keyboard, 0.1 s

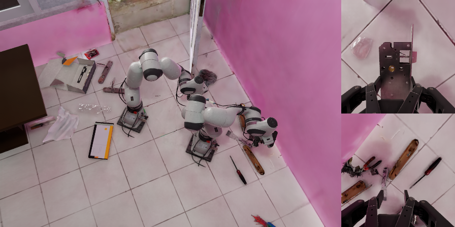R 602 1961 756, -4 100 3, -44 1 -90, 52. L 212 2140 1159, 0 100 0, 95 0 -33, 67. Camera 2214, 1 90 45, 100 -1 0

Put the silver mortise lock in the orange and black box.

R> d1 f4 s4 e1 x1 L> a3 r6 w3 x40
